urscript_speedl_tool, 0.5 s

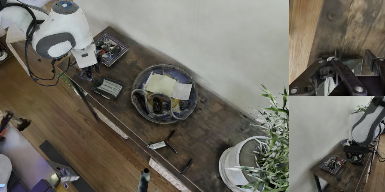R -214 694 455, 1 100 -2, 41 1 91, 46. Camera 728, 0 89 45, 100 -1 0

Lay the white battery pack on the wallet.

speedl(in_tool([-0.118, -0.050, -0.043, 0.02, -0.01, -0.23]), a=5)
rq_move(152)
